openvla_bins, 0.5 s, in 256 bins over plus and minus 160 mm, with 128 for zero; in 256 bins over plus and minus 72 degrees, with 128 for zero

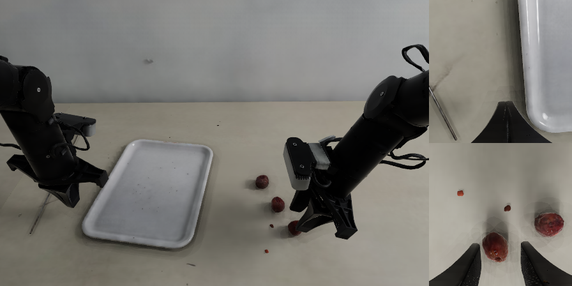R 143 117 515, -39 73 57, -4 -63 78, 34. L -245 94 542, 2 74 67, 97 14 -19, 0. Camera 459, -1 -77 -63

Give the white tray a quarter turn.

85 97 167 120 172 144 60 128 128 128 128 128 128 0
